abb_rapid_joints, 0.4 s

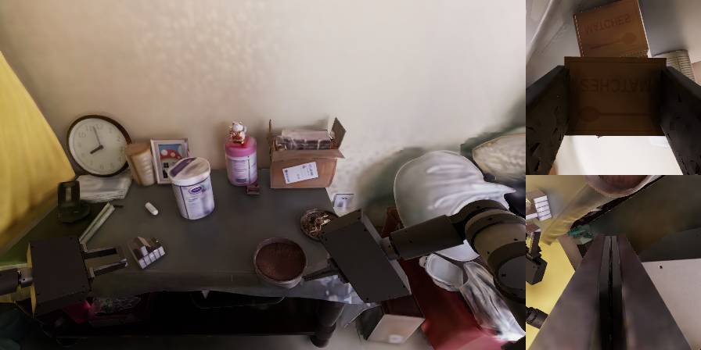R joints 143 -80 52 111 66 -90 -79, 421 -99 149, 14 73 -67, -40 -58 -71, 0. L joints 75 55 -83 -103 -71 58 -132, 517 380 68, 63 -62 -47, 76 61 22, 40. Torso joints 171. Base. Camera 145 0 583, 83 0 -56, 0 -100 0
T_ROB_R: MoveAbsJ [143.5,-80.3,51.8,111.4,65.8,-90.5,-79.3], vmax, fine, tool0;
T_ROB_R: g_MoveTo 0.0;
T_ROB_L: MoveAbsJ [74.7,54.8,-83.5,-103.2,-71.0,58.3,-132.0], vmax, fine, tool0;
T_ROB_L: g_MoveTo 40.4;
Set_torso [171.0];
Set_base [0.0,0.0,0.0];

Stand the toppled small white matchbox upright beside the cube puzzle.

T_ROB_L: MoveAbsJ [77.3,55.2,-84.3,-103.3,-72.1,54.4,-143.0], vmax, fine, tool0;
T_ROB_L: g_MoveTo 37.8;
